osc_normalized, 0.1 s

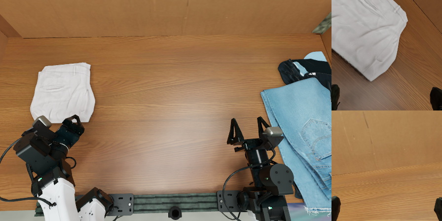R 241 -229 205, 100 10 0, 9 -98 -20, 88. L 261 364 141, 81 11 -57, 46 -72 51, 84. Camera 59 34 801, 35 -1 -94, -3 -100 0

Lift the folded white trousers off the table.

[0.000, 0.000, 0.000, 0.000, 0.000, 0.000, -1.00, -0.003, 0.070, -0.028, -0.103, 0.016, 0.064, -0.89]
